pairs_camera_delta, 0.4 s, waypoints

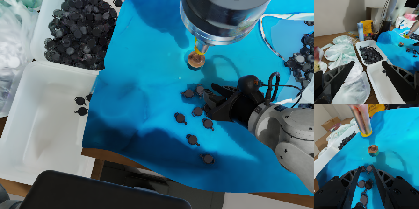R 128 -38 708, -50 -39 77, 86 -30 41, 34. L -399 -106 562, 47 -51 72, 82 55 -15, 82. Camera 740, 0 -23 -97

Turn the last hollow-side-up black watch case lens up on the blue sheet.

R: position x=-5 y=+7 z=+9 rotation rx=-14.6 ry=+4.3 rz=+2.8 grip=+1
